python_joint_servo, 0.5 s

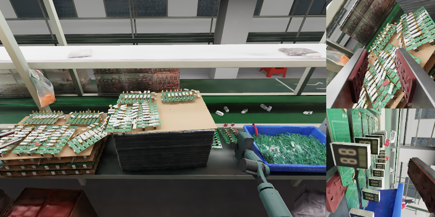R joints 143 -108 119 43 -18 -13 75, 803 -408 62, 95 -3 -31, 31 -2 95, 49. L joints -51 -28 50 -139 -49 31 24, 540 518 343, 91 -26 -33, -42 -58 -69, 24. Base. Camera 157 1 715, 83 1 -56, 0 -100 -1
right.servo_j([2.503, -1.880, 2.080, 0.748, -0.313, -0.224, 1.307])
right.gripper.move(0.049)
left.servo_j([-0.890, -0.491, 0.872, -2.422, -0.855, 0.539, 0.423])
left.gripper.move(0.024)
base.move(0.000, 0.000, 0.000)

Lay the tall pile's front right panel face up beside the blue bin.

right.servo_j([2.503, -1.880, 2.080, 0.747, -0.313, -0.223, 1.307])
right.gripper.move(0.086)
left.gripper.move(0.023)
